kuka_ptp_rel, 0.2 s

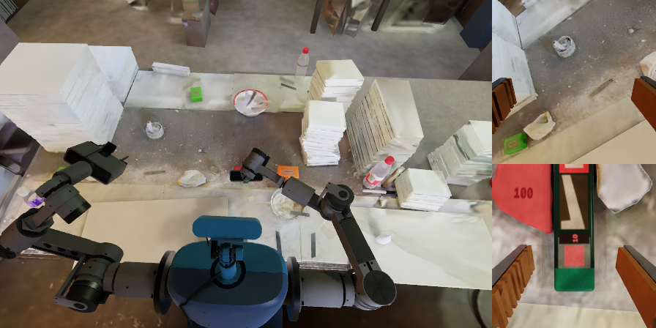R joints 13 108 -40 70 76 57, 491 -29 23, 44 3 -90, 7 -100 0, 49. L joints -78 23 -116 -102 101 -18, 370 403 371, 77 0 -64, -35 -84 -41, 68. Camera -103 -46 1084, 53 2 -85, 4 -100 1

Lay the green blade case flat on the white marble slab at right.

R: PTP_REL {A1 -0.86, A2 0.15, A3 0.29, A4 -0.73, A5 -0.48, A6 0.02}
R: GRIP(47.8)
